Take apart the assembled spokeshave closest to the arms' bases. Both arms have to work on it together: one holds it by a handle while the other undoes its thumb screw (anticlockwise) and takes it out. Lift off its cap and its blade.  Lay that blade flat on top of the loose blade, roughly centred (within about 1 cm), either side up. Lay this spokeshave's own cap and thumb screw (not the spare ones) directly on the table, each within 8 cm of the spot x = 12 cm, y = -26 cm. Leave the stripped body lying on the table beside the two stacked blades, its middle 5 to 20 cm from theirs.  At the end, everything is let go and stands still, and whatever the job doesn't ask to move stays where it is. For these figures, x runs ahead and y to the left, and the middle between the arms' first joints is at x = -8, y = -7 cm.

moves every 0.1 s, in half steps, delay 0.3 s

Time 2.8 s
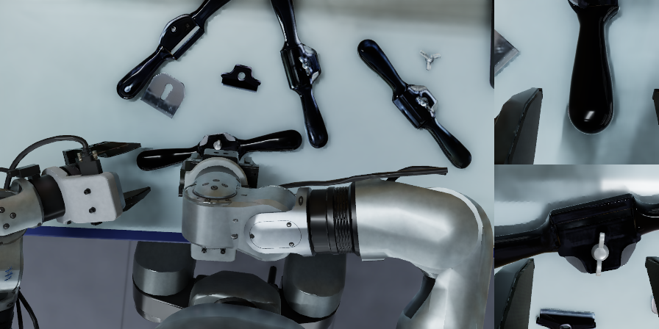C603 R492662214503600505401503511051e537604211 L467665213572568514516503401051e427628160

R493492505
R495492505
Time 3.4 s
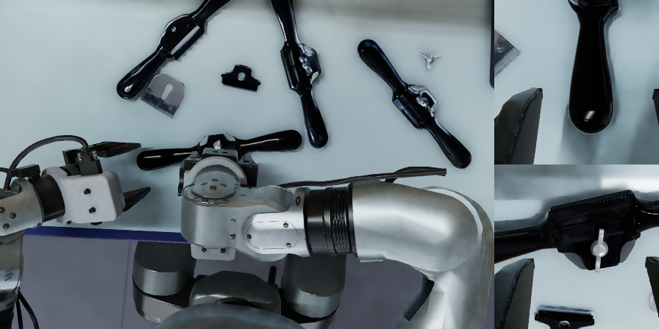C603 R491662214503600506401502511051e536603212 L467665213572568514516503401051e427628159

hold
hold
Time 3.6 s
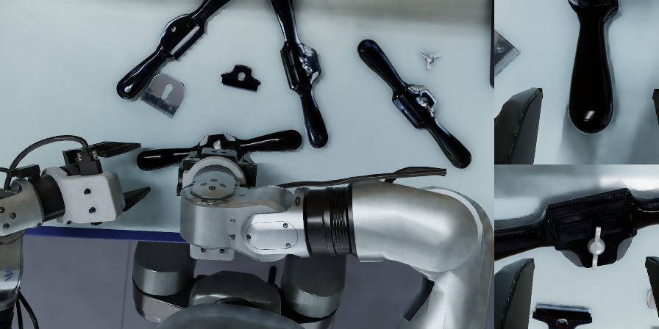C603 R491662214502600506401502511051e536603212 L467665213572568514516503401051e427628159

R498506502506502503473 L504512502500500500491
R498512502511506509473 L508524503500500500491
R497524504516508516485 L508538503498502500495
R497530506520508520500 L506544501
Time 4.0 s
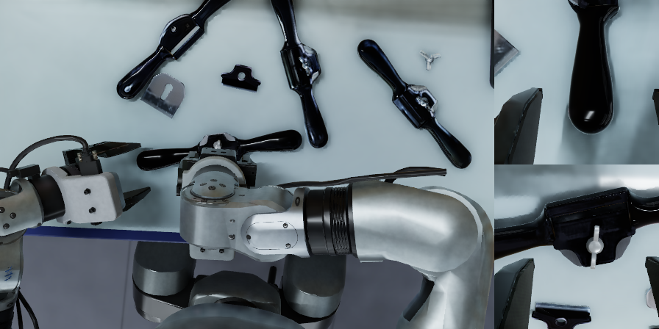C603 R491662214502600506401501511039e536603212 L467665213572567514516503401047e427628160

R497528506516504512500 L506542499
R499524506509502505500 L506536497
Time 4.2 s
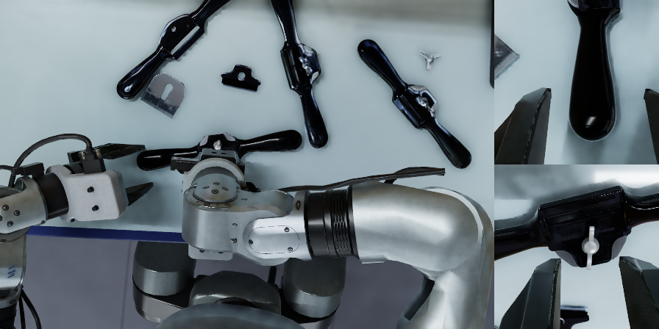C603 R490663214498599510401496514024e538605211 L469668214573567514516503401042e427629160

R500516504 L504522500
R502510504 L502512500
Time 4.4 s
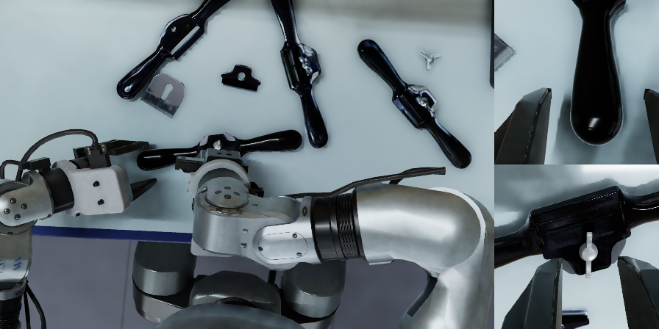C603 R490666215493599515402490516024e538606211 L469671214573567513516502401042e428630161

R502506500 L500506500
R502504498
